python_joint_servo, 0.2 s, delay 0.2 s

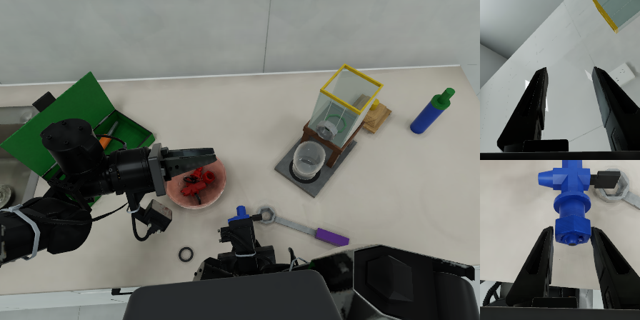R joints 70 118 -60 9 -51 54, 240 -28 81, 70 -2 -72, 5 -100 7, 28. L joints -27 101 -54 -47 -55 143, 334 29 301, 15 -99 -4, 67 13 -73, 38. Camera 98 -2 722, 47 -4 -88, -9 -100 0
right.servo_j([1.222, 2.066, -1.051, 0.153, -0.889, 0.946])
right.gripper.move(0.028)
left.servo_j([-0.473, 1.765, -0.935, -0.825, -0.961, 2.494])
left.gripper.move(0.038)

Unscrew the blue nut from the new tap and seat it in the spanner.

right.servo_j([0.990, 1.599, -0.684, -0.188, -0.404, 0.261])
right.gripper.move(0.016)
left.servo_j([-0.476, 1.770, -0.941, -0.816, -0.962, 2.490])
left.gripper.move(0.037)
